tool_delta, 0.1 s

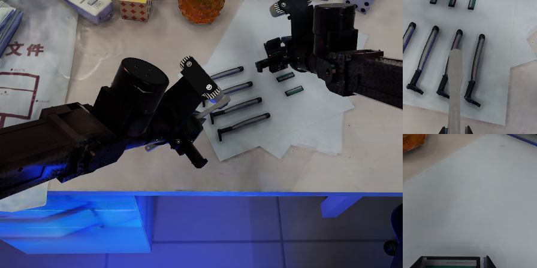R 182 656 528, -35 64 69, 90 2 43, 37. L 22 593 324, 60 65 47, 58 4 -81, 10. Camera 697, 4 89 44, 100 -5 0

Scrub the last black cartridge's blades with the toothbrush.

R485509516494499501463 L521504496502510496490
